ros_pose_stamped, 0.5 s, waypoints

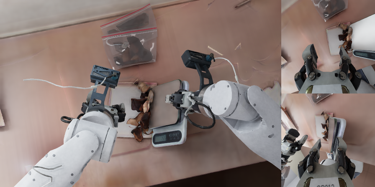R 435 -90 130, 35 41 -84, -20 -85 -50, 42. L 469 82 119, 54 -20 -82, -43 -90 -6, 75. Camera 137 64 1297, 28 -6 -96, -21 -98 0
right_pose: {position: {x: 0.4350, y: -0.0903, z: 0.1305}, orientation: {x: -0.949, y: 0.140, z: -0.147, w: 0.240}}
right_gripper: {position: 0.0425}
left_pose: {position: {x: 0.4691, y: 0.0823, z: 0.1188}, orientation: {x: 0.928, y: -0.217, z: 0.300, w: 0.038}}
left_gripper: {position: 0.0747}

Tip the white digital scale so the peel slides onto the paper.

right_pose: {position: {x: 0.4349, y: -0.0980, z: 0.1294}, orientation: {x: -0.949, y: 0.138, z: -0.148, w: 0.241}}
right_gripper: {position: 0.0262}
left_pose: {position: {x: 0.4690, y: 0.0821, z: 0.1187}, orientation: {x: 0.928, y: -0.217, z: 0.300, w: 0.038}}
left_gripper: {position: 0.0753}
